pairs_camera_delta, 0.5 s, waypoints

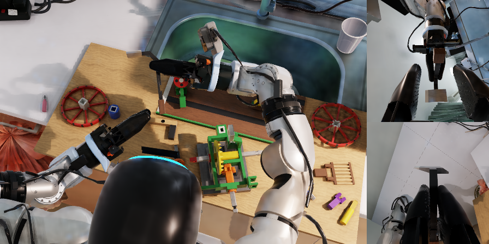R -46 -102 721, -98 -16 -9, -8 -8 99, 9. L -71 -8 721, 82 -57 2, -9 -9 99, 40. Camera 860, 0 -47 -88

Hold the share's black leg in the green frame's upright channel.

R: position x=+1 y=-4 z=-8 rotation rx=+1.0 ry=-0.9 rz=+0.9 grip=-9 | L: position x=+0 y=+1 z=+0 rotation rx=+0.8 ry=-0.1 rz=-0.4 grip=+1
